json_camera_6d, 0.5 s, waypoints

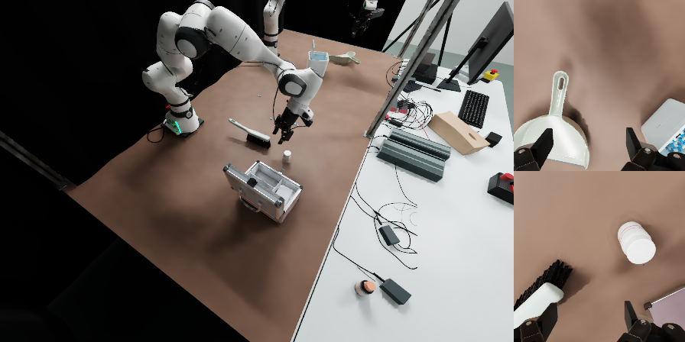R 103 -168 1057, -39 66 64, 29 75 -60, 77. L 729 -982 1486, -1 59 81, -84 43 -33, 81. Camera 870, 1 -59 -81
{"right": {"position": [0.103, -0.168, 1.057], "rotation": [0.876, 0.047, 0.480, 0.289, 0.745, -0.601], "gripper": 0.077}, "left": {"position": [0.729, -0.982, 1.486], "rotation": [0.544, 0.682, -0.489, -0.839, 0.432, -0.330], "gripper": 0.081}}

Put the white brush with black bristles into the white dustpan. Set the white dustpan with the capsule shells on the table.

{"right": {"position": [0.066, -0.196, 1.071], "rotation": [0.979, 0.148, 0.137, -0.021, 0.752, -0.659], "gripper": 0.073}, "left": {"position": [0.764, -0.977, 1.551], "rotation": [0.440, 0.727, -0.528, -0.898, 0.352, -0.264], "gripper": 0.071}}
